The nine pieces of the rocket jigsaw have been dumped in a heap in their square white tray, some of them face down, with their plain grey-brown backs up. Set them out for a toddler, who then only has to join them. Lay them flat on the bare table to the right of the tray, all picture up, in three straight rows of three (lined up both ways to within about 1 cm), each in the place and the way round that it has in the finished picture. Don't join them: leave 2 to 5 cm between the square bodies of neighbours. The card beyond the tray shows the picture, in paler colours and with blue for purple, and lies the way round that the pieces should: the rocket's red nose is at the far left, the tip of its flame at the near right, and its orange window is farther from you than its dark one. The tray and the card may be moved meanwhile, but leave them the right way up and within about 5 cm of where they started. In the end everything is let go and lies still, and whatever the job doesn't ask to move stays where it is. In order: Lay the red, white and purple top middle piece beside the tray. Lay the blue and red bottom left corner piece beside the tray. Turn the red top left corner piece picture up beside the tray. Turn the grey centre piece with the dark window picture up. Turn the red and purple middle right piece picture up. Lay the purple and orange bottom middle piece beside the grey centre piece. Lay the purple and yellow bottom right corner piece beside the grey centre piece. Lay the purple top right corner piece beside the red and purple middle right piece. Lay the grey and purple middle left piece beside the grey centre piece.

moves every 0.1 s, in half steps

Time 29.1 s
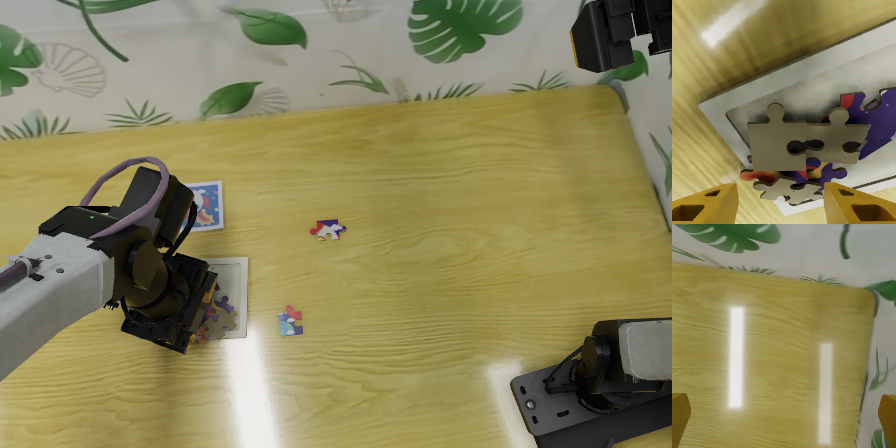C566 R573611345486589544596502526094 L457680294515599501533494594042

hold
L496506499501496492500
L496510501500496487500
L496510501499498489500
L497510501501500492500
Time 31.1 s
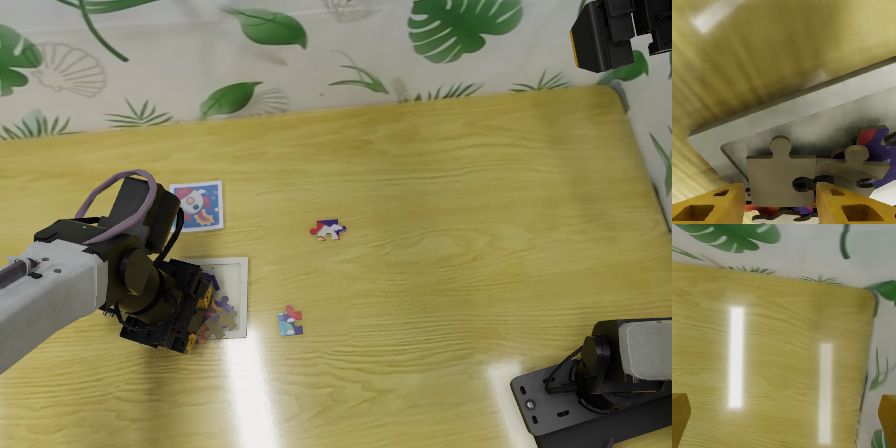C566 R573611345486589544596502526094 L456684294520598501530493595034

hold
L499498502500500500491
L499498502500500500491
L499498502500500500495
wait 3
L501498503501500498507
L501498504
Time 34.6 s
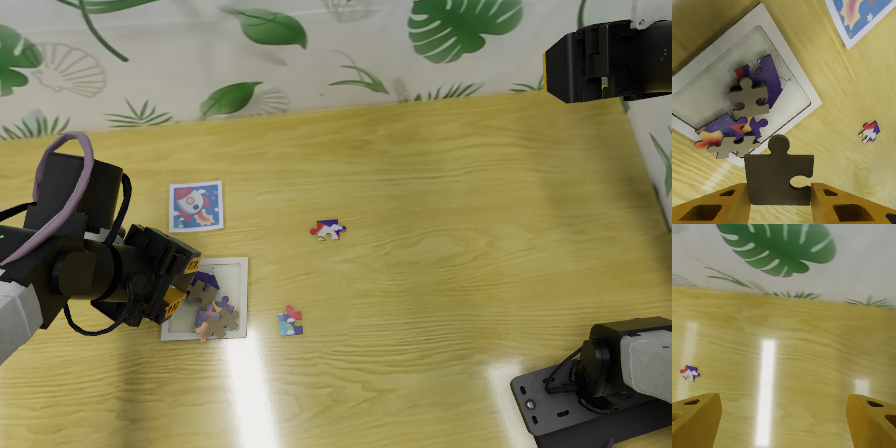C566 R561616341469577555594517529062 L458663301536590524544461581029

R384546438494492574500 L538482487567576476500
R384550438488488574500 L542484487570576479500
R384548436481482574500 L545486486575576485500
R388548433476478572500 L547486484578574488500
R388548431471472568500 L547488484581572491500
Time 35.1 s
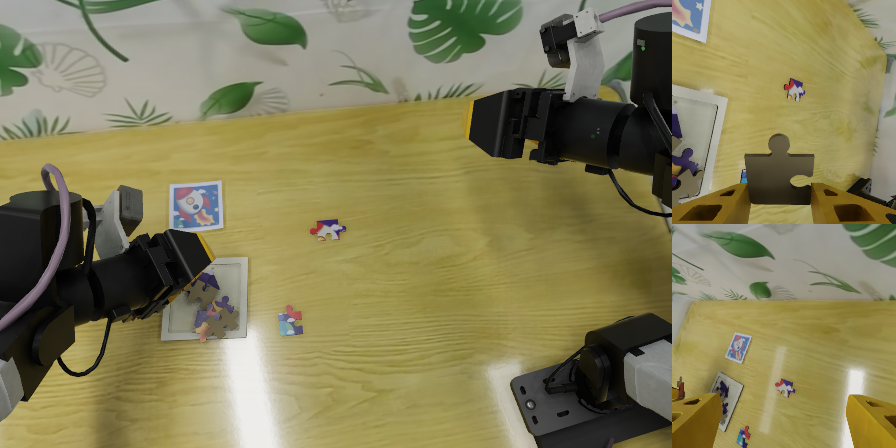C566 R536626332430550551571558541062 L465655305563560548562423515029

R389550429466468564500 L546490482583570496500
R391550428459464558500 L547492480587568500500
R394552426455460552500 L547494480587566504500
R395554429449456546500 L546504477588562509500
R398560428445452538500 L544514477587558510500
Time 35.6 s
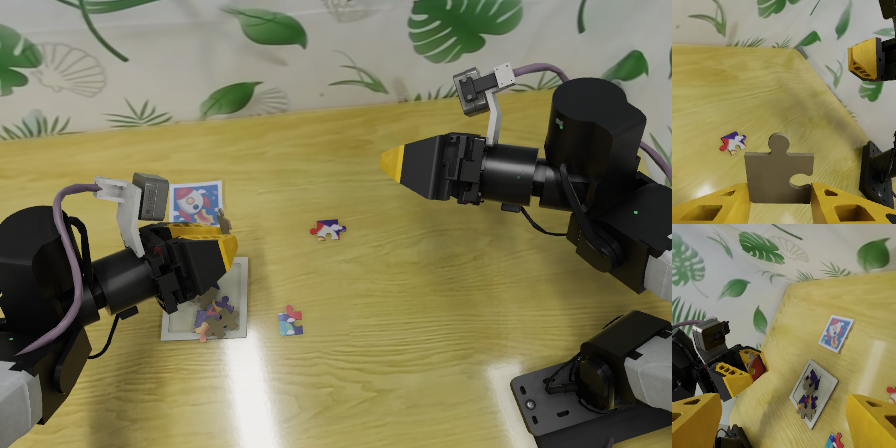C566 R512632322405521524530583546062 L473646308582525551555441440029

R400560426443446531500 L544518475590554514500
R402560427443442525500 L546520475590552514500
R408556429446442518500 L544522475587548517500
R415552433448442510500 L546522471583544517500
R435530449458454505500 L538516475567536514500
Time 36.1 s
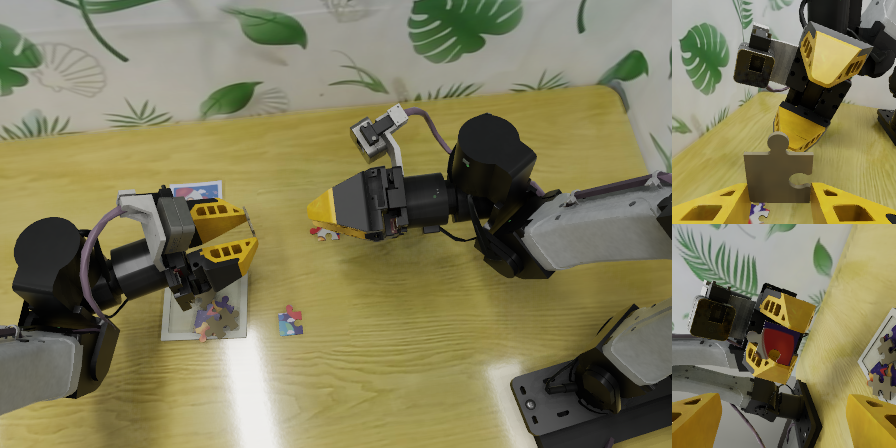C566 R492643311401504486500596528062 L480644308593503537537499407029

R448506466472464503500 L530512480551528511500
R472490478484478503500 L520512484529518508500
R484488486491486501500 L516514484513514504500
R492490491495492503500 L513514487506510502500
R491490495499494502500 L512514489502508501500
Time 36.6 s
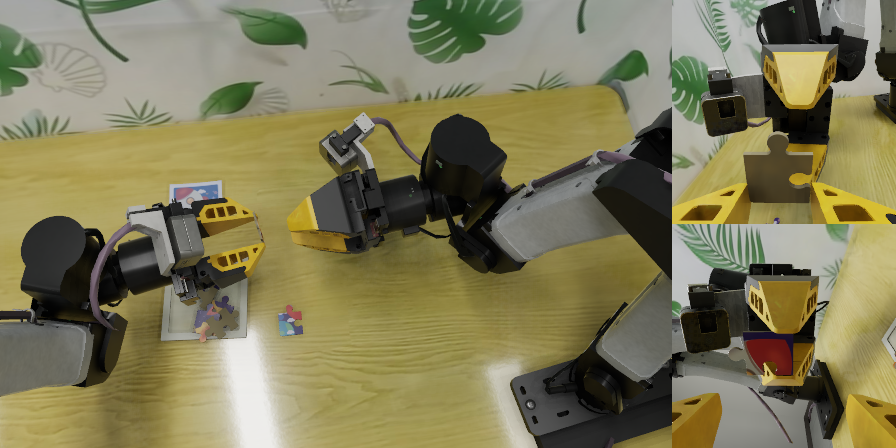C566 R488643307403501476497598518062 L481643308595500530530517406029

R492492497 L510516489497508501500
R492492497 L510516489497508501500
R494494498 L509512492497506501500
R496498499 L506508496
L503502497
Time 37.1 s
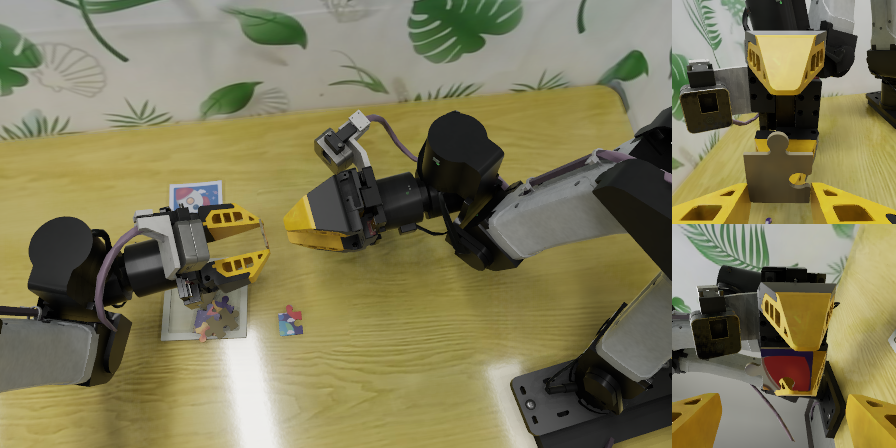C566 R487642307404501474496598518062 L483645306596501527527517405029

hold
hold
hold
R490496499499498497500
R482494496499494497500
R480488496503494499500
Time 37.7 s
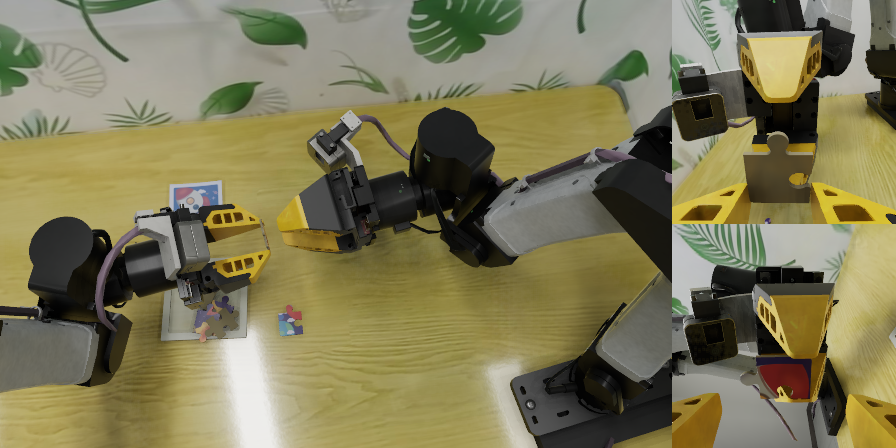C566 R485642307404502472498599516062 L483645306596501527526517405029

R483490494
R485494495
R485496495506500502500
R487498500
R489500502
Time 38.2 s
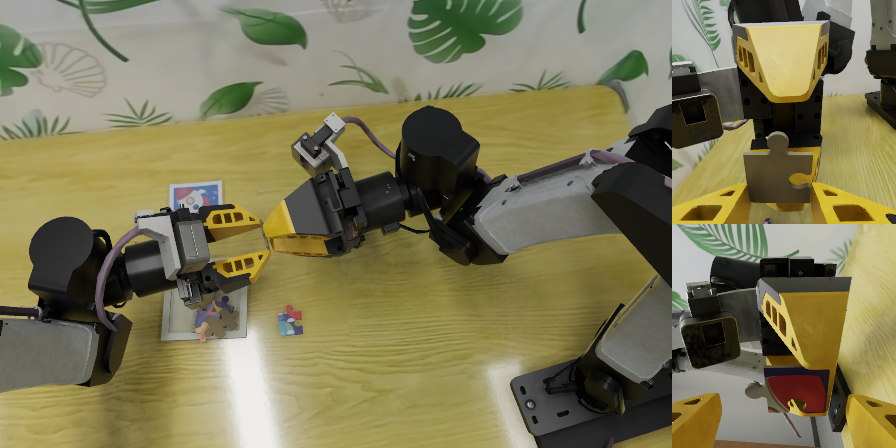C566 R483641304405503468497599515062 L483645306596501527526517405029

R488500504504504501500
R489500507506504502500
R493502508504506501500
R497500509506506502500
R497500509506506502500
R497498509506506502500
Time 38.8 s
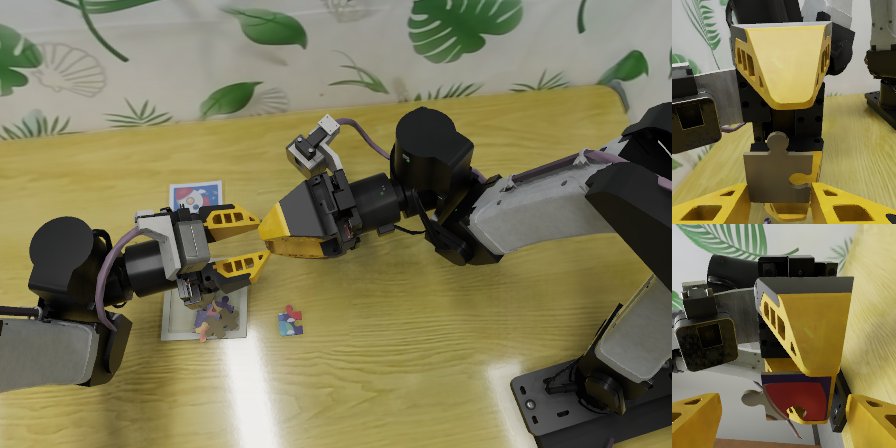C566 R481642304405503467498599515062 L483645306596501527526517405029

R497498509506506502500
R497498508504504501500
R498498506
hold
hold
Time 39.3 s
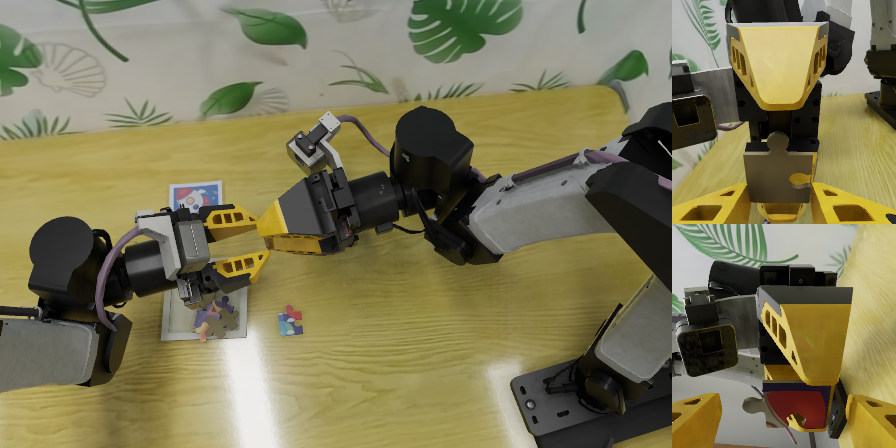C566 R481641305405503469497598517062 L483645306596501527526517405029

hold
hold
R502502501500500500482
R502502501500500500482
R502502501500500500484
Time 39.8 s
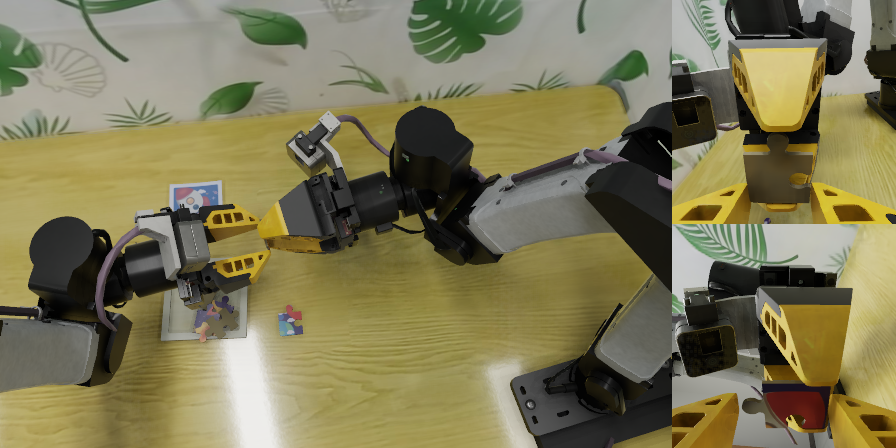C566 R481642305405503469497598517042 L483645306596501527526517405029

R502502501500500500492
hold
hold
L500500500500500500519
L500500500500500500519
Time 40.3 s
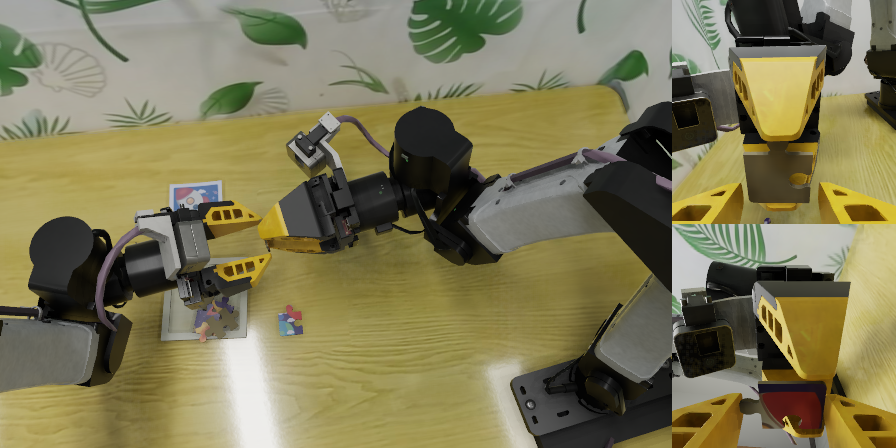C566 R481642305405503470498598517039 L483645306596501527526517405042

R501500498499500502507 L500500500500500500511
hold
R501504498
R503508499
R503508499
R503508499
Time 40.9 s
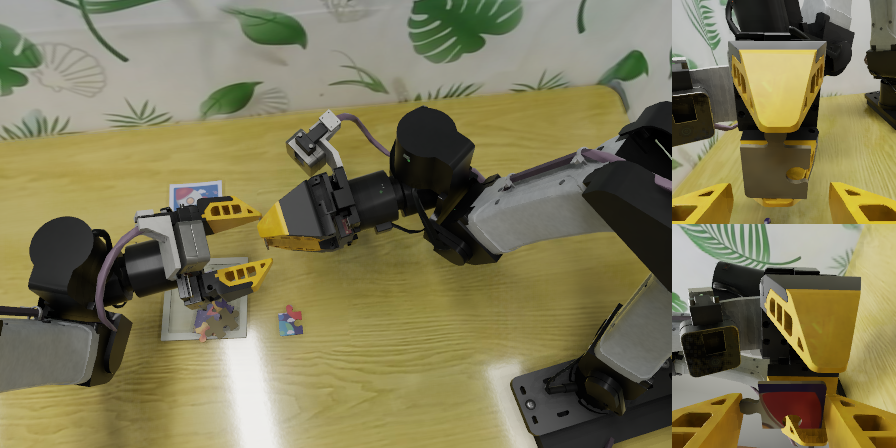C566 R481641305405502470496598519039 L483645306596501527526517405047

R512506502 L481500494
R520504504 L461500489
R527508507506506494500 L455502485495492503500
R532512511515510488500 L453502484489484502500
R533518520537514477500 L446496480484470509500
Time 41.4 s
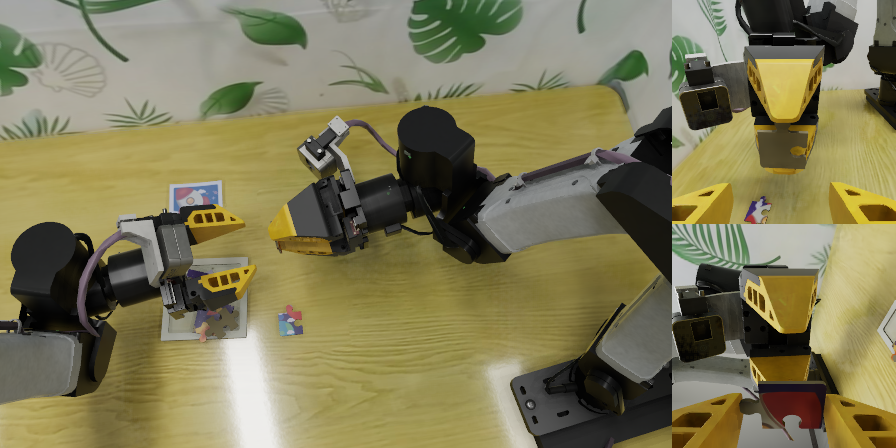C566 R484647306405512472508599514039 L477647304595505531530507405047

R530518536562518472500 L432498483478456516500
R517520550585508466500 L420494488481448525500
R500516563601498462500 L417496497485448533500
R489514570610480457500 L413502500484450541500
R485520571610466450500 L413500509486454548500
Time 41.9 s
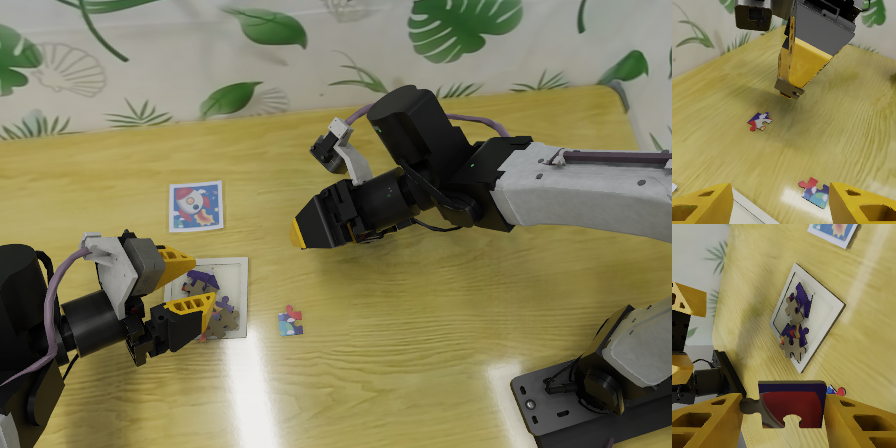C566 R490659312418555484544578545039 L464652296579536549557483420047

R476530564604446442500 L409490518488460555500
R478548560596434433500 L406490521485464558500
R481556557588416428500 L403498518479470563500
R483554556578404425500 L402502515474474565500
R484550554565394427500 L403508514469482566500
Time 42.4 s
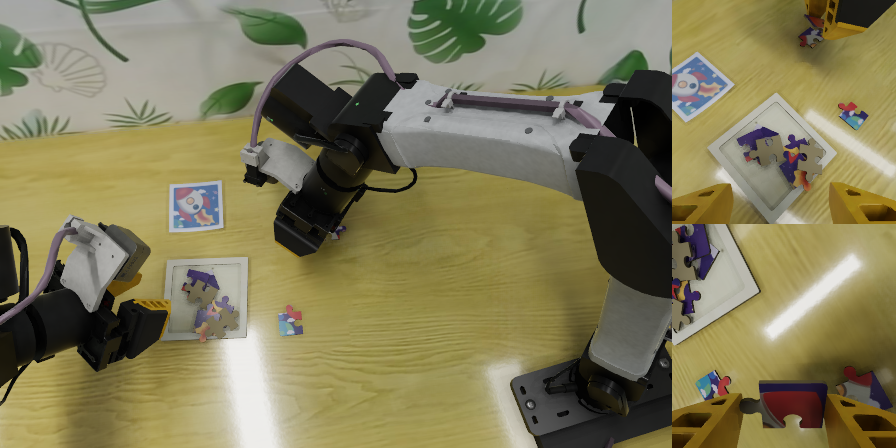C566 R489671319467593487537525589039 L450655294551573545575487436047

R485548550553388429500 L402516509463486566500
R488534542539406448500 L401518507459492564500
R490522537527424463500 L401518505456498563500
R492518525519452481500 L406516504457506559500
R484522516513472494500 L411516502456510555500
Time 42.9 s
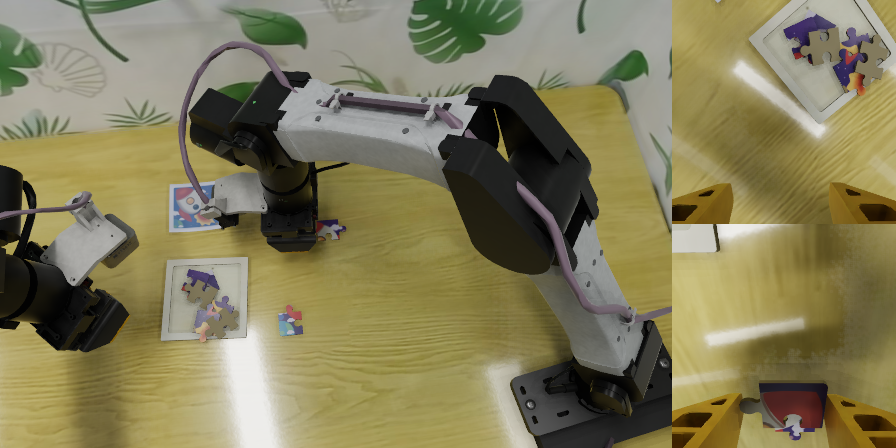C566 R488680325502600496495504600039 L434660291518598513580493440047

R489524502507484498500 L427510505466510544500
R486524497504490499500 L443504506478508533500
R493516496503492499500 L463496509491506520500
R498512493501494498500 L477494511498504512500
R501510492499494497500 L485494512502502507500
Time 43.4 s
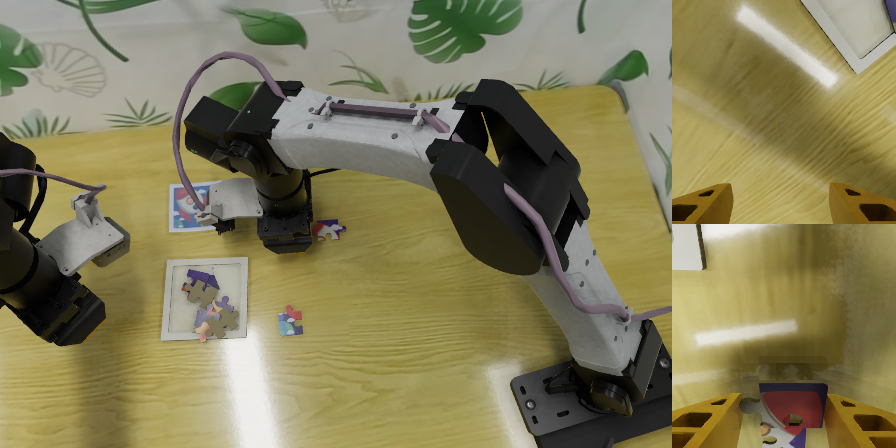C566 R486682326501600499492502600039 L426662291502600498578497437047

R503508492499494496500 L490494509
R503508492499494496500 L493494508
R503508492499494497500 L495494509
R503506492 L496496507
R502504494 L496498505
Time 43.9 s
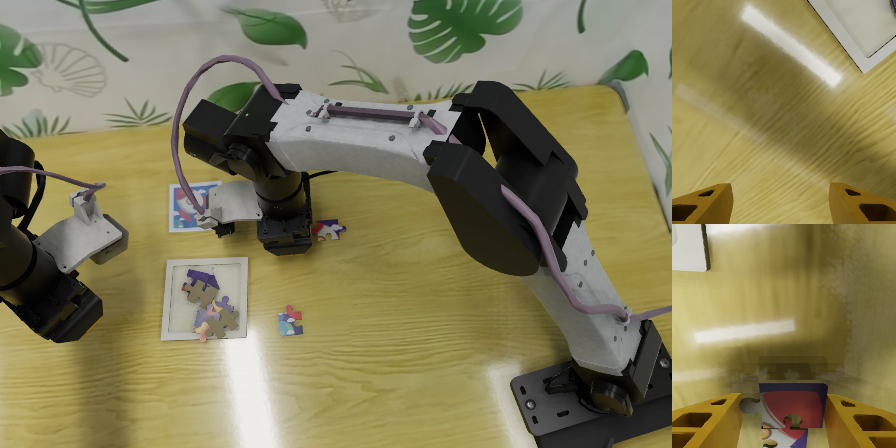C566 R486683325502600499490502599039 L425661292501600499577498437047

R503504497 L497500503
R503504497
R503504497
hold
hold
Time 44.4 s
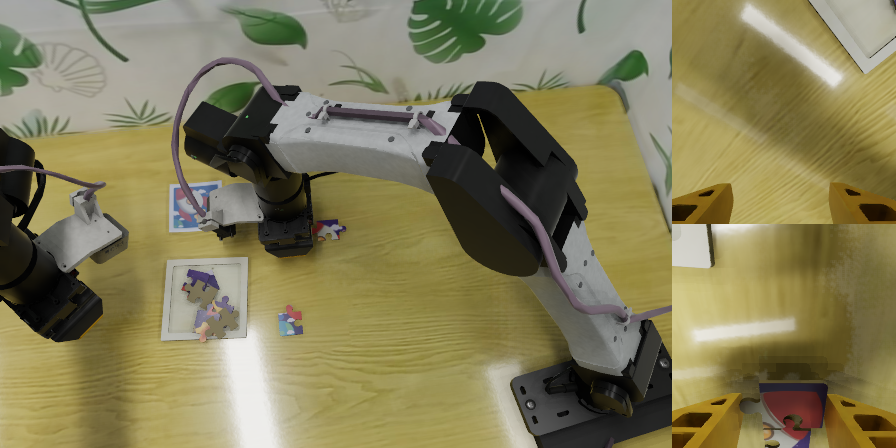C566 R486683325502600498489502599039 L425661292501600499577498437047

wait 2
R496506499
R492512497
R491516497502500501500
R492510497
R494508498
R496510501
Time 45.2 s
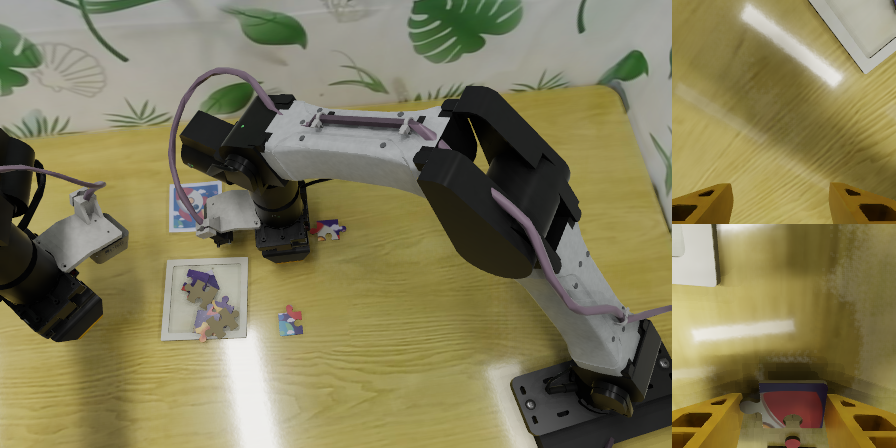C566 R484686324502600498488502599039 L425661292501600499577498437047

R497510501
R500510500
R500508500
R500508500
R500508500
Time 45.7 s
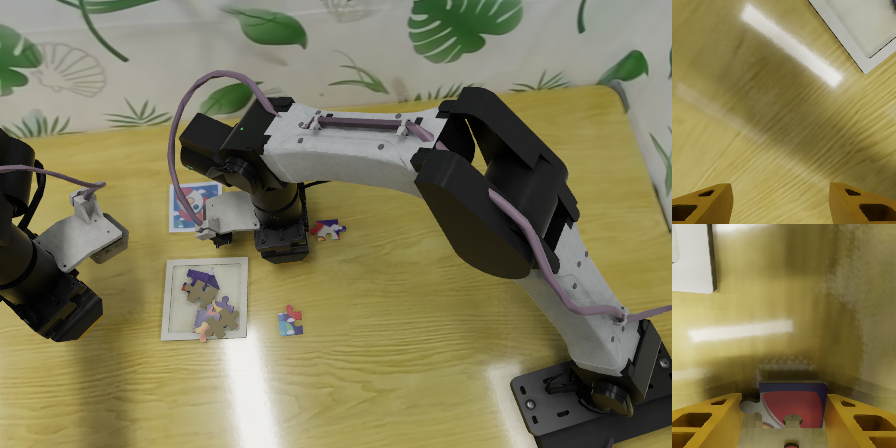C566 R484686324502600499488501599039 L425661292501600499577498437047

R500508500500504500516
R500508500500504500516
R503508497498504499510
R504510495
R504510493
R504510493
R504510493
R504510493
R504510493
R504510493
R504510493
R504510493
R504510493
R504510493
R504510493
R504510493
R497496497499504502500
R489484502500504506500
R482470504503504509500
R476454509506502515500
R485436506504508514500
R497420503504514514500
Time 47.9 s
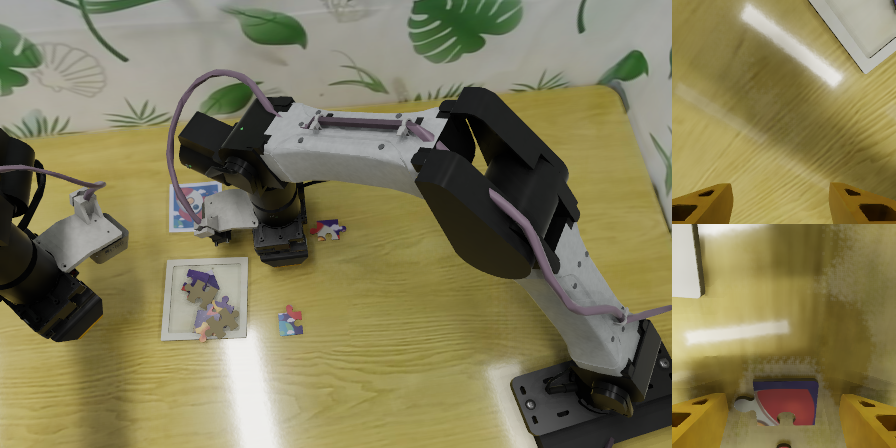C566 R484686325501600501488499599055 L425661292501600499577498437047

R534394493502546513500 L525506500499504502494
R569374483500576513500 L551512500500508506494
R603384476498600512500 L602528497501516511500
R614404475498614512500 L639544494503520516500
R622430478497616508500 L647560484501518517500
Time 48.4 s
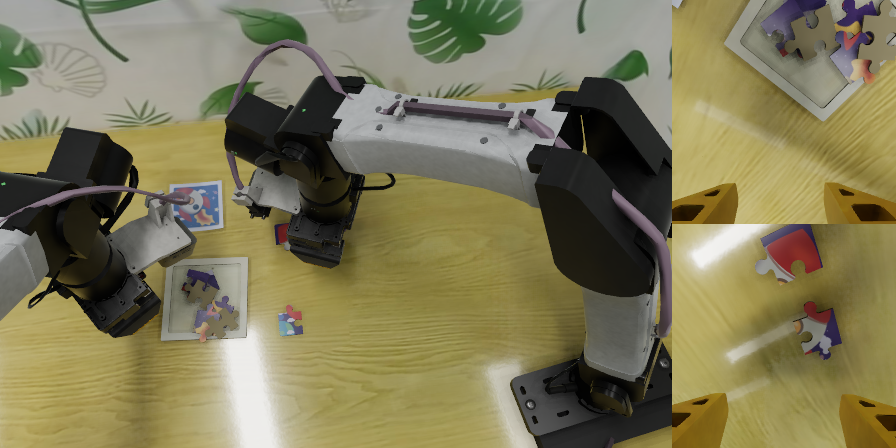C566 R502670319501600501533499594055 L445664294497600503565504424042

R618444476496612507500 L634568480502512520500
R587454479497590508500 L589562481502504518500
R559460486499570508500 L553554482503498516500
R527468494499546508500 L516548484502492511500
R511474498499528508500 L499550483501492509500
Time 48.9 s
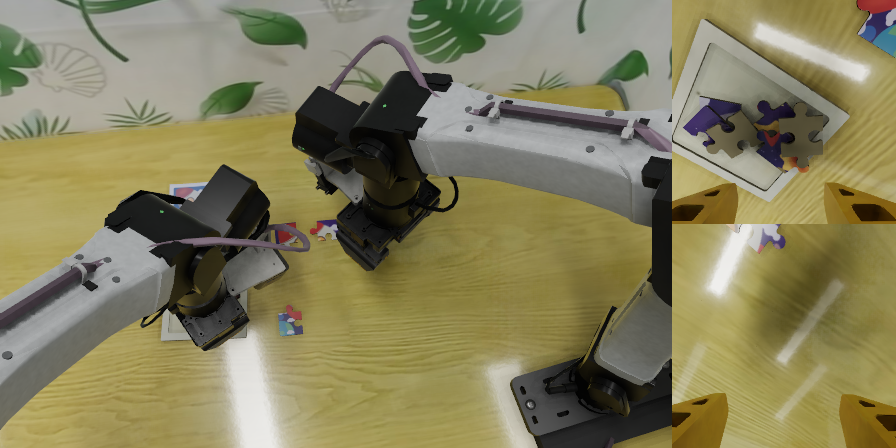C566 R517666315502600499570499571055 L463674294491599506559510420042

R504476501499518508500 L490548480497494508500
R504476501501512509500 L490544480496496507500
R503476503502510507500 L492532480496498505500
R503474503502508507500 L491522482498498506500
R501478504502506507500 L491516482498498506500
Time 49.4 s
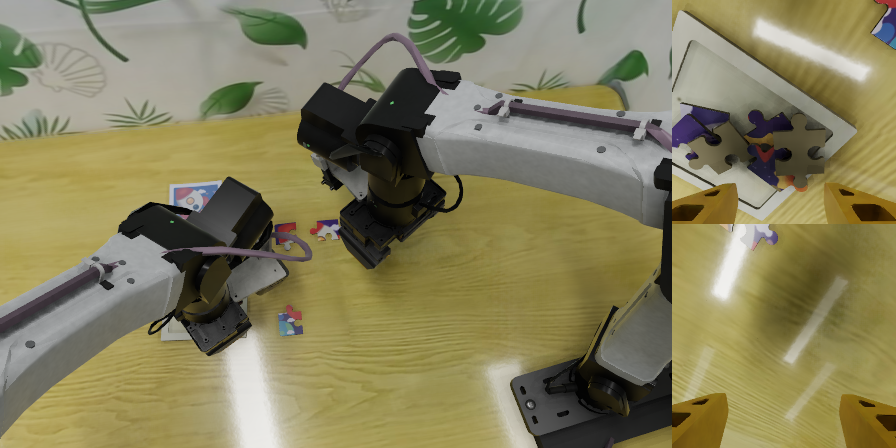C566 R518665315501600499574500568055 L462678293490599506560510421042

R497484503500504506500 L493514483
R497492501 L493514483
R496496501 L493514483
R495496503 L494510487
R497496503 L496506494
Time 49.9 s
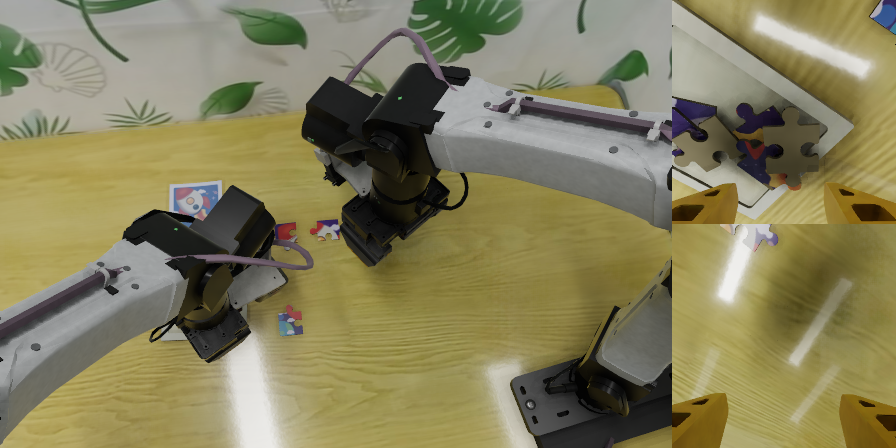C566 R518664315499600498575502566055 L462680291488599505560511421042

R497496503 L497502497
R497496503
R497496503
R497496503
R497496503
R497498503
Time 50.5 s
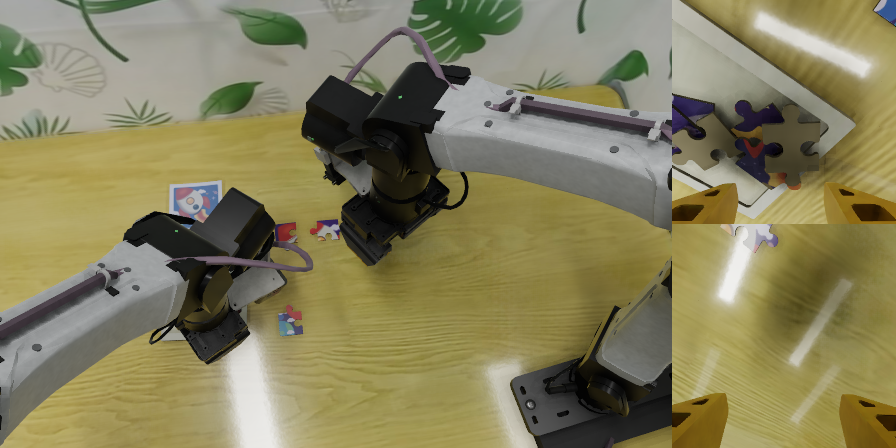C566 R518663315499600499575502566055 L461680291488599505561511421042

hold
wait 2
L504506499
L506512500500498500500
L507512498
L503516497
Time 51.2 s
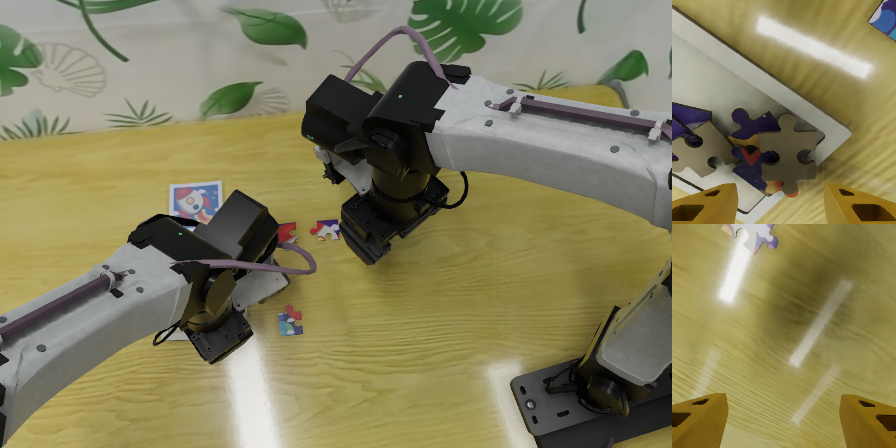C566 R517663315499600499575502566055 L462680291488599506561512421042

L503520497
L501518496
L499516496
L499514497
L498514499
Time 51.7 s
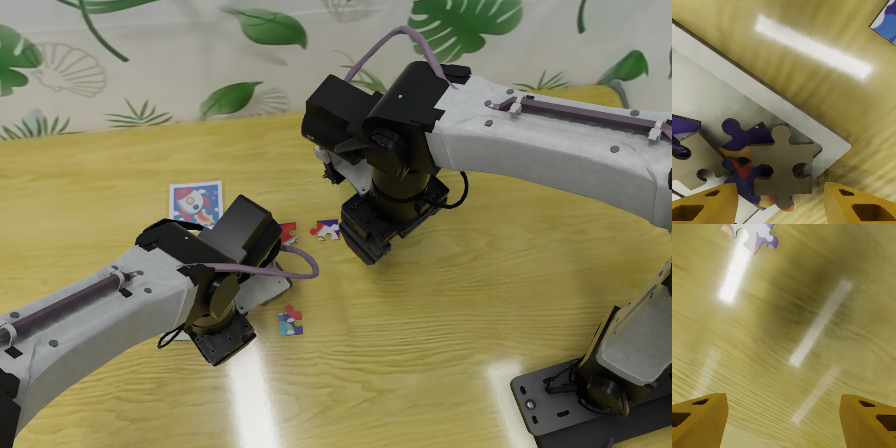C566 R517663315499600499575502566055 L463683291488599506561512422042

L499512497
L499510497
L499508497
L499508497
L499506497
L499506497
L498504499
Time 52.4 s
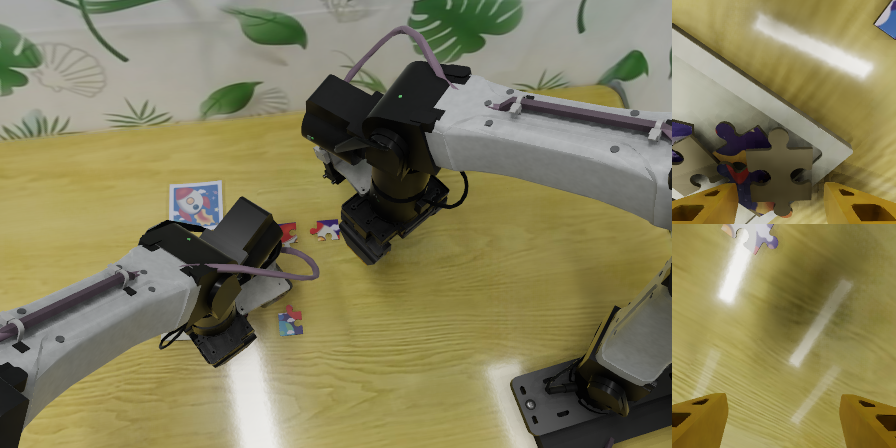C566 R517663315499600499575502566055 L463684291488599505561512422042

hold
hold
hold
hold
L500502500
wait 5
L500502500501498498491
L500502500500498500491
hold
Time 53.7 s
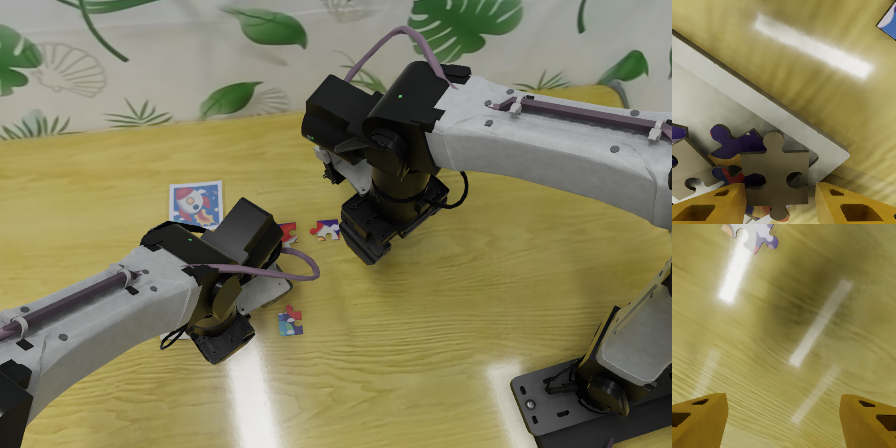C566 R517663315499600499575502566055 L463685291488599505562511422034

hold
hold
hold
L500500500500500500492
L500500500500500500492
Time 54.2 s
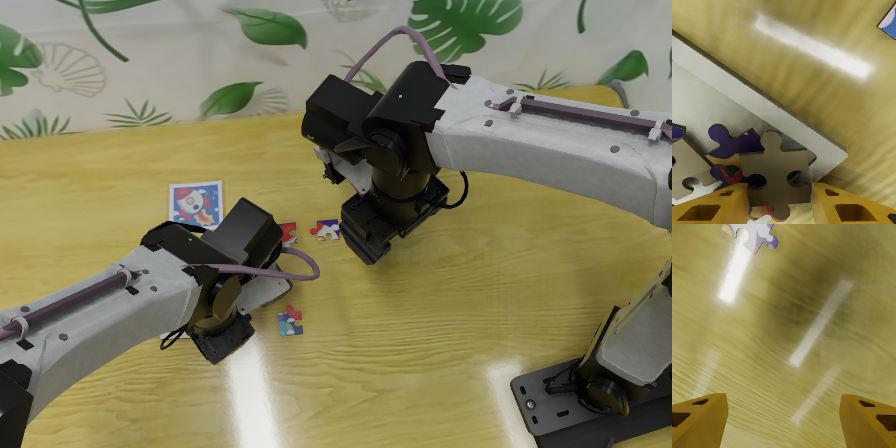C566 R517663315499600499575502566055 L463685291488599505562511422030

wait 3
L500500500500500500506
hold
hold
L505486510505500497500
L513474519511500493500
L518460529514502490500
L521446537520502486500
L520430530513500492500
L516416520503502497500
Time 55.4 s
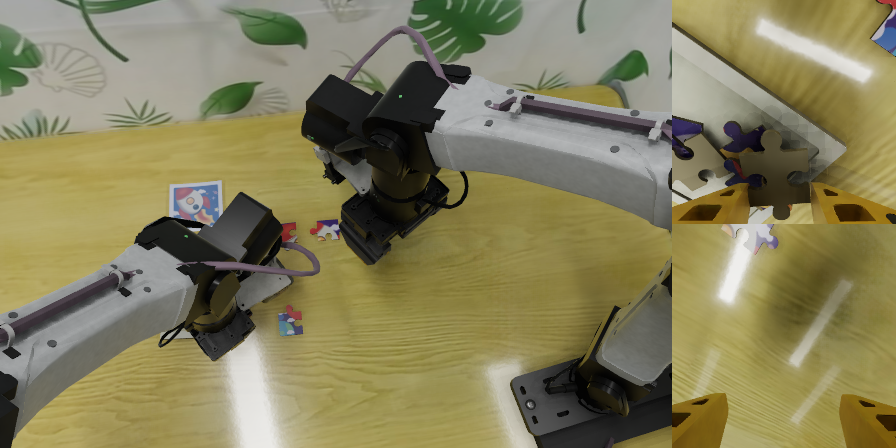C566 R517663315499600499575502566055 L463681292488599506562512422029

L514424515500500500500
L514438515503500499500
L514456515506500496500
L514468515508502494500
L514472515508502494500
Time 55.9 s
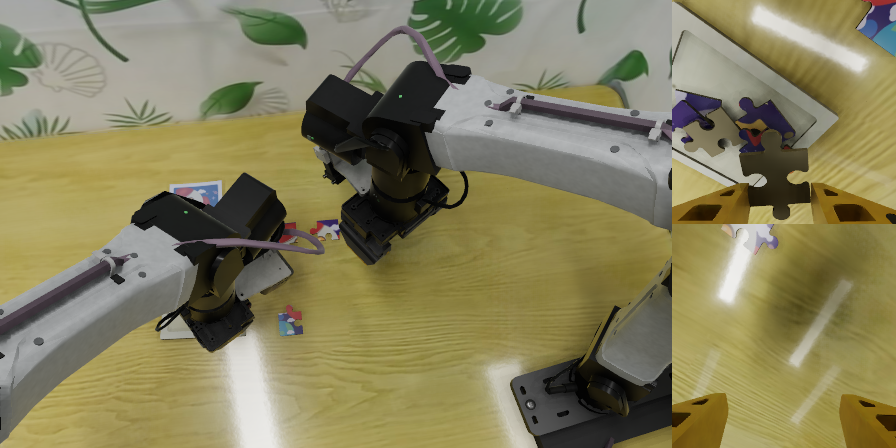C566 R517663315499600499575502566055 L463675292486599502562510422029

L512474515508502494500
L514474515508502494500
L514472515508502494500
L511476512506502496500
L506482506505502497500
L503488503
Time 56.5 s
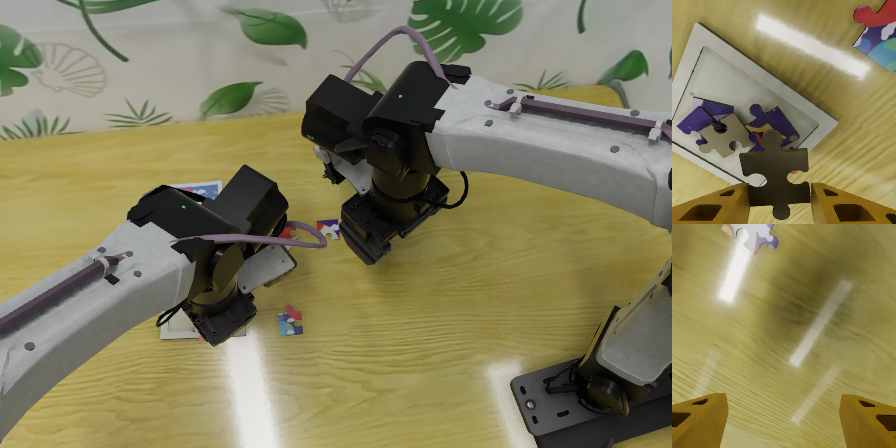C566 R517663315499600499575502566055 L465672293488599505562511422029

L502494501
hold
hold
hold
R494494498501496511517 L502494501504500489500
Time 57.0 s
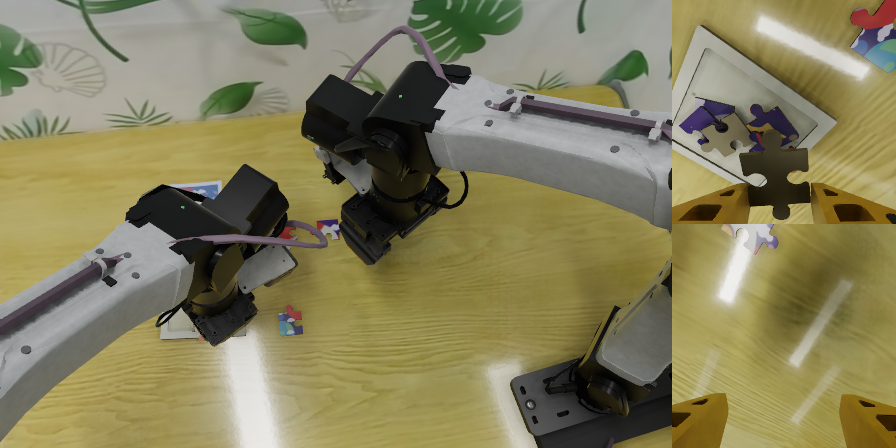C566 R517663315498600499575502566060 L465672294488599506562512422029

R490490499501492523517 L503488503508500477500
R483478494503482547508 L508478503515502455500
R486470485504474565500 L507478498517504438500
R486468474505462571500 L509480492519510432500
R481470468507454574500 L518482489522518429500
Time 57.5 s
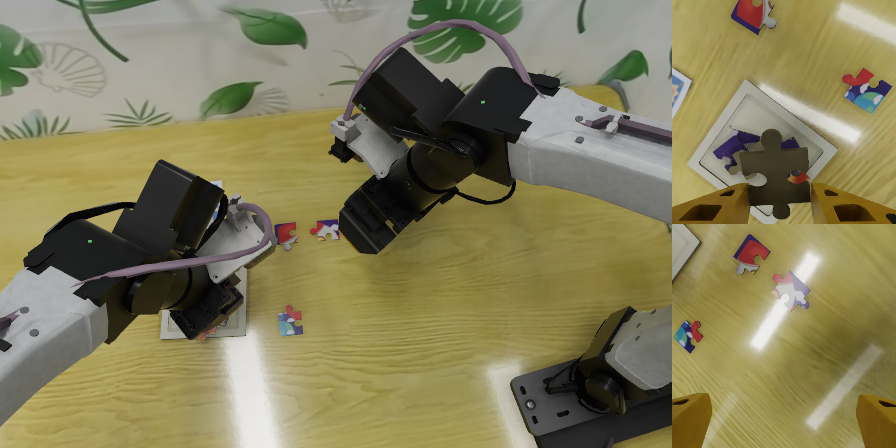C566 R512656319460591507563522575072 L467663299521594527564508424029

R477476461512448572500 L526486486524526430500
R475480456516444571500 L530486485527532433500
R472480452523442569500 L534486486532538437500
R472482451528440568500 L536486487535540440500
R471486448535440567500 L537488485539544446500
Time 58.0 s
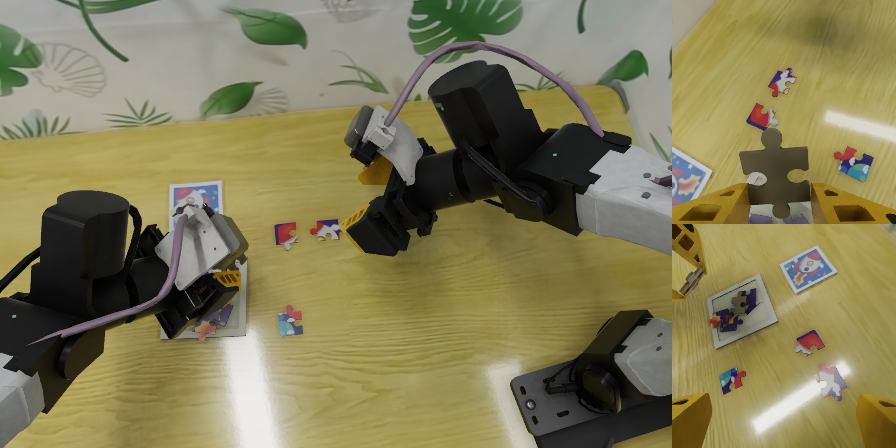C566 R504648319418557506523523594072 L472655304561563547554511416029

R472492446540438564500 L535490482543546449500
R473496442545440560500 L534492480544548456500
R475506443547440554500 L533500477544550462500
R477522442550444546500 L533512477544550470500
R479530444551446543500 L529518476544550477500
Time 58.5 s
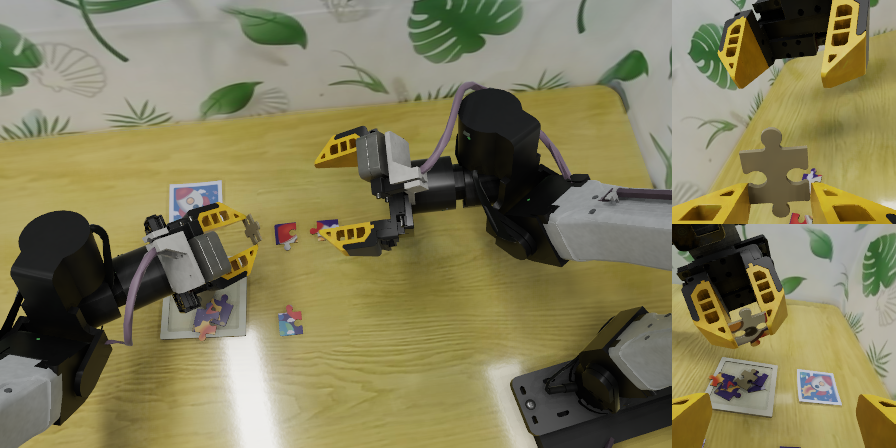C566 R495640316401512491488478597072 L479644308586518547537543417029

R481532445553450537500 L525522477541548484500
R480536447552452532500 L520524477539544492500
R488534454541462522500 L513528479524534498500
R489526458529470514500 L507520485519526500500
R491510470516480508500 L501514492511516499500
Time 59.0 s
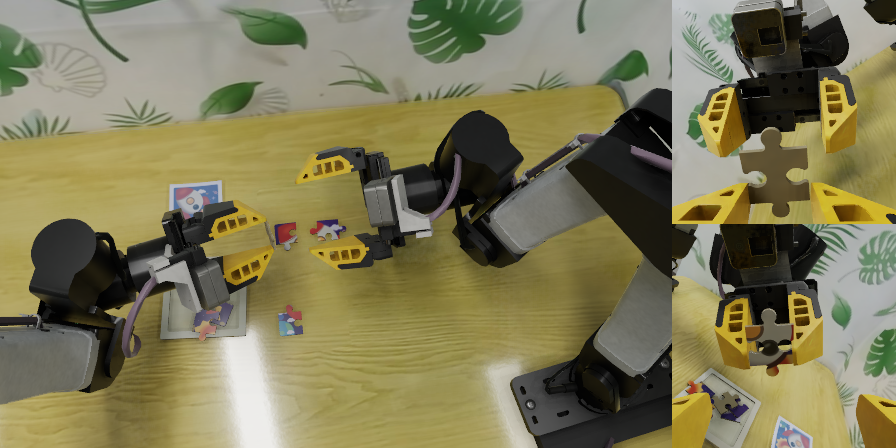C566 R491642312404496471478444580072 L484643307595501530522564426029

R495506477508486503500 L496516494502510501500
R498508480502490501500 L493520496496506501500
R498508482500492500500 L492520497496504501500
R499510485499494497500 L492520499495502503500
R498510487497496497500 L490520499493502502500
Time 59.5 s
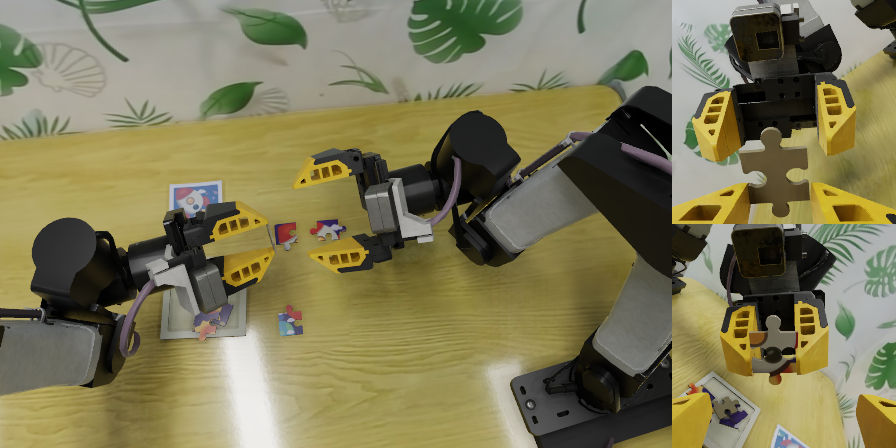C566 R491642310406496467476441577072 L484644306596500527520565427029

R498508489 L492516499
R499508491 L496512499
R501508496 L499508497
R501506498
R503504499
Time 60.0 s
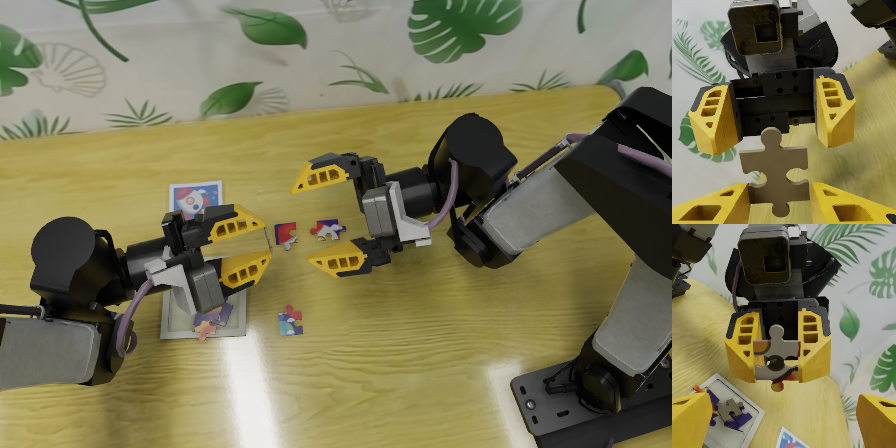C566 R490642309406496466475441577072 L483645306597501526519564425029

R503504499
R503504499
R503504499
R503504499
R503504499
R503504499
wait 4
R500500500 L500502500487498496500
R497500501498500499500 L500500500475498492500
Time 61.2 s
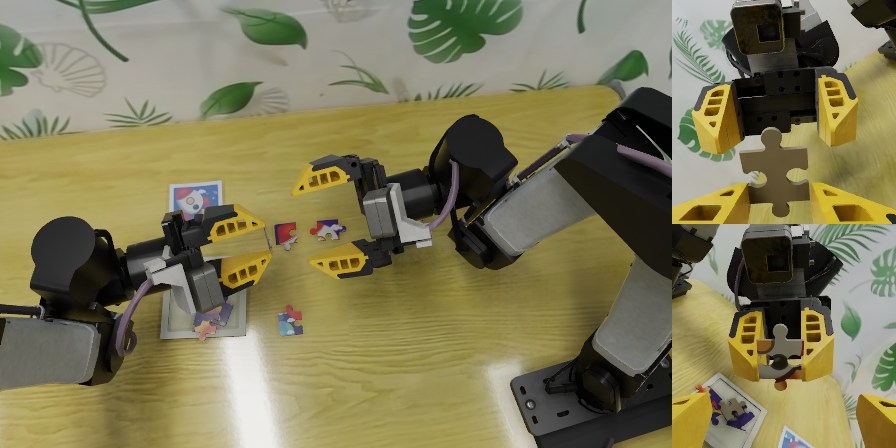C566 R491643309406497466474442577072 L483645306597501526519562424029

R496500501494502498500 L500502500446498484500
R493502502492504497500 L500500500425500479500
R492502504491504497500 L501500498408500473500
R491502503489506496500 L500500500400498471500
R490502505487508496500 L500500500396498469500
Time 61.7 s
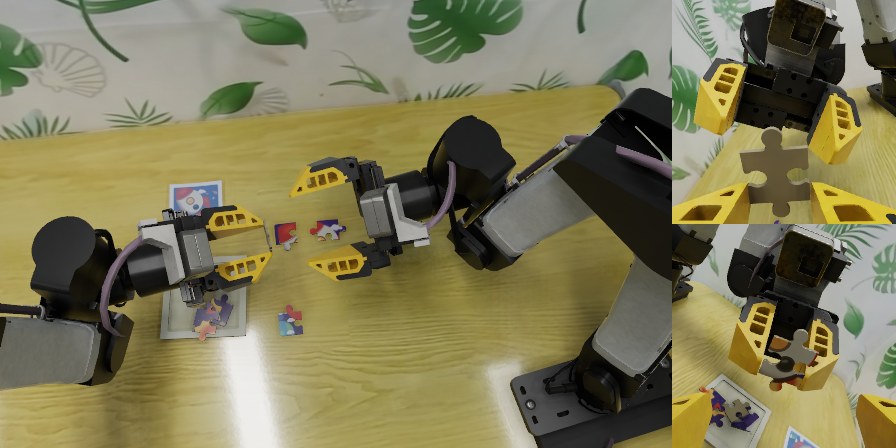C566 R490643308406497467474445579072 L483645306597501526525519405029

R489502507486508497500 L500500500394498469500
R490502509486510497500 L500500500394500469500
R490502509486510497500 L500498500394500469500
R489500507488510498500 L500498500394498469500
R489500507490508499500 L500496500394498469500
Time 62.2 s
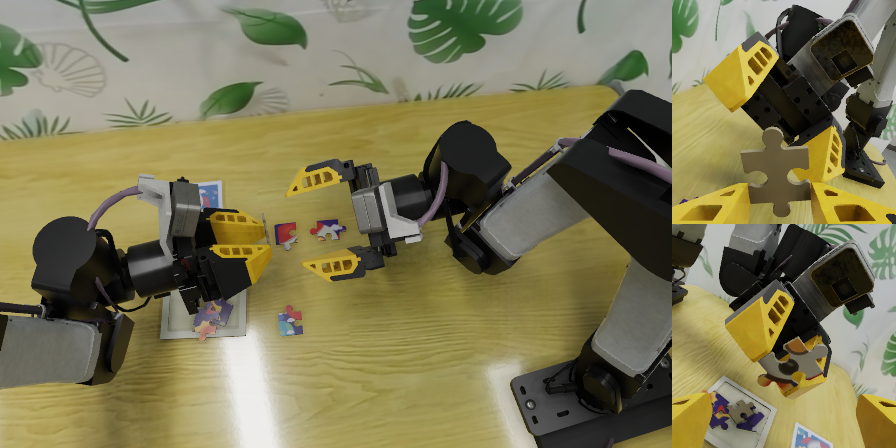C566 R489644309405497470475452584072 L483645306597500526523455414029

R489500507490508499500 L500496500400498471500
R491500508490508499500 L500496500404498472500
R491498508492508499500 L500496500424498476500
R493496508494508500500 L500496500441500482500
R494496506496506501500 L500496500462500487500
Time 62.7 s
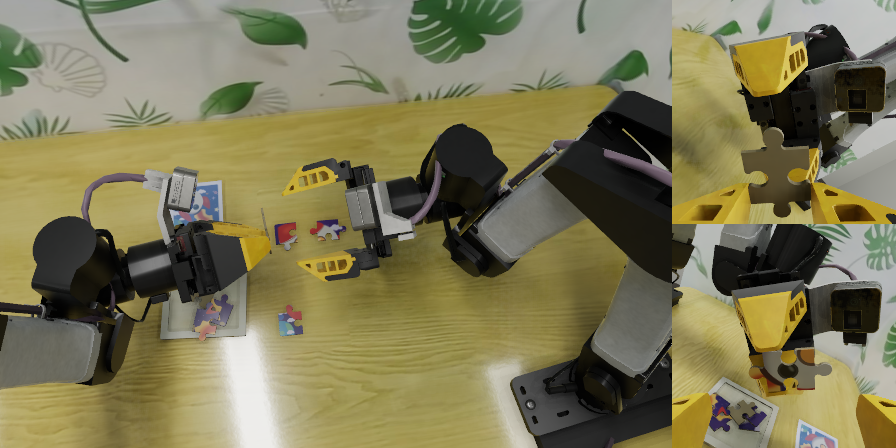C566 R488645309404497473477456587072 L483645306596500526515417447029

R496496505 L500496500479500493500
R497496503 L499496502489498496500
R497496503 L499496502
R497498503 L499496502
L500496500
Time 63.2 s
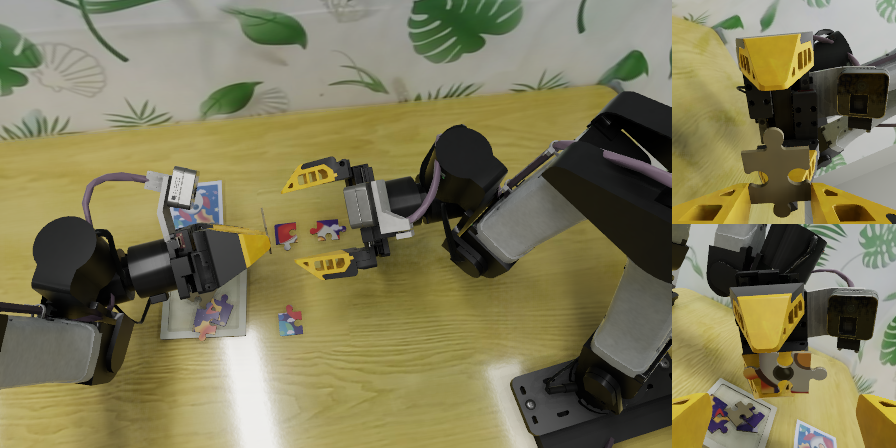C566 R487645310403496474478457588072 L483645306596500527513413453029

L500496500
L500496500
hold
L501496498
hold
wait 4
